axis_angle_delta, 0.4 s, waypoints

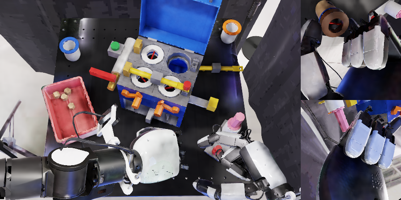R 278 -122 112, 16 99 0, -99 16 0, 63, tips 30 114 74, 32 27 81, 25 75 6, 39 75 -6, 52 74 -22. L 297 -15 65, 1 -1 -100, 34 -94 1, 48, tips 22 -104 71, 21 -31 74, 23 -72 9, 39 -70 -3, 56 -67 -12. Camera 149 -8 721, 40 -1 -92, 0 -100 1

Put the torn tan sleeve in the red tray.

right position: 0.0 0.0 0.0; gripper: 6.9; thumb: 0.0 0.0 0.0; index: 0.0 0.0 0.0
left position: 0.1 0.9 5.0; rotation: 0.71 0.33 0.63 1.3; gripper: 0.0
